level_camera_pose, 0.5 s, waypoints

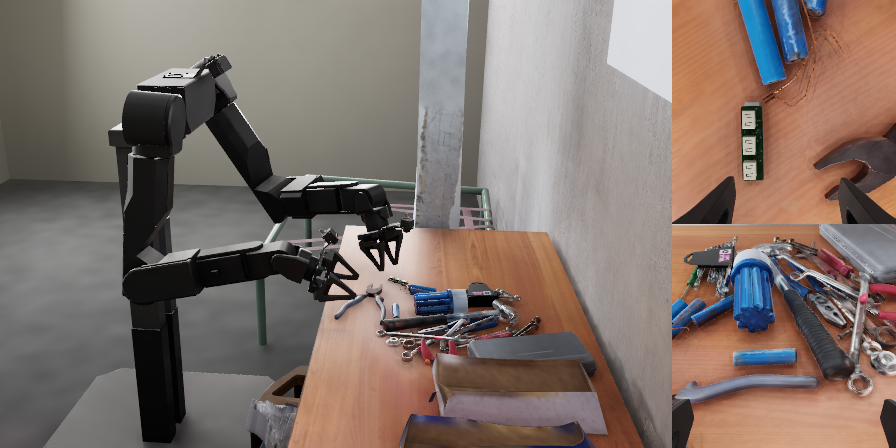R 36 709 1545, 93 37 -8, -9 0 -100, 100. L 128 735 1729, 26 93 -26, -63 -3 -78, 55. Camera 794, 0 34 94, 100 0 0
R509677636593537492491500400100 L532684682526593474437497422055

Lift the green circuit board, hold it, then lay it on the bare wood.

L533685684527594478437499422056
